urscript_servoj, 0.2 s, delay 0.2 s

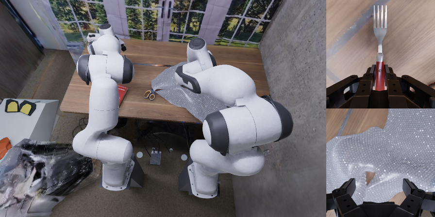R joints -8 -15 21 -144 -10 140 41, 479 -168 247, 22 -16 -96, -89 -43 -14, 80. L joints -9 40 22 -94 -19 130 18, 672 375 79, -1 -1 -100, -66 -75 1, 15. Camera -197 -14 1095, 47 3 -88, 7 -100 1
servoj([-0.1378, -0.2553, 0.3659, -2.5072, -0.1806, 2.4491, 0.7079]) # right
rq_move(14) # right
servoj([-0.1496, 0.7055, 0.3908, -1.6421, -0.3384, 2.2728, 0.3210]) # left
rq_move(210) # left

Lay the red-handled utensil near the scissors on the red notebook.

rq_move(13) # right
servoj([-0.1699, 0.6620, 0.4040, -1.7205, -0.3355, 2.3092, 0.3001]) # left
rq_move(255) # left
